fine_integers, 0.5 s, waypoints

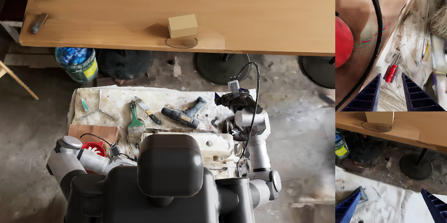R 530 -319 169, 77 22 -61, 29 -96 3, 103. L 193 207 34, 37 29 -88, 45 -89 -10, 38. Camera -27 -11 1427, 33 -1 -94, 0 -100 1
53016,-31889,16851,-26921,-4195,-13393,10340,19274,20720,3364,-27961,-6294,-6434,3817

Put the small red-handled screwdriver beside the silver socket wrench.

53016,-31889,16851,-26921,-4195,-13393,10340,19186,20854,1663,-28074,-6407,-6467,3364
